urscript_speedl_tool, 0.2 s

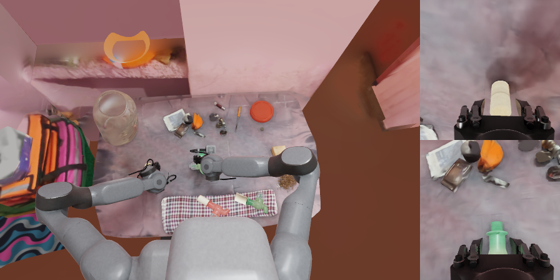R -38 1329 419, -20 90 40, 98 18 7, 51. L -298 1314 364, -25 87 43, -86 0 -50, 57. Camera 1355, 0 93 36, 100 -1 0

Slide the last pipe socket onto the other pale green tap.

speedl(in_tool([-0.003, 0.007, 0.004, -0.02, 0.00, -0.02]), a=5) # right
rq_move(120) # right
speedl(in_tool([-0.001, -0.002, 0.000, 0.01, -0.01, 0.00]), a=5) # left
rq_move(101) # left
